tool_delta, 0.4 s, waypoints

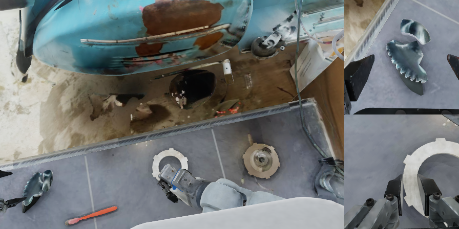R -29 1153 179, -48 82 31, 53 0 84, 19. L -429 1095 152, 60 75 28, 60 -18 -78, 89. Camera 1191, 0 95 31, 100 0 0

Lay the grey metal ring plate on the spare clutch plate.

R409598424488501518481 L500500500500500500501
